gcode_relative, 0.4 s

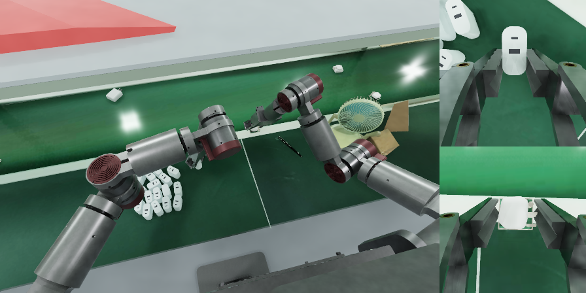R 557 -171 58, 44 1 -90, 1 -100 0, 39. L 431 91 87, 21 14 -97, 53 -85 -1, 23. Camera 28 101 833, 51 -12 -85, -22 -97 0

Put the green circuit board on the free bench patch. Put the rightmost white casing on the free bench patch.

T1 G91 G1 X-41.7 Y-7.8 Z-1.8 A0.1 B0.2 C5.0 S27.1
T2 G91 G1 X-3.5 Y-38.3 Z-0.6 A-0.2 B-0.2 C-21.4 S10.1
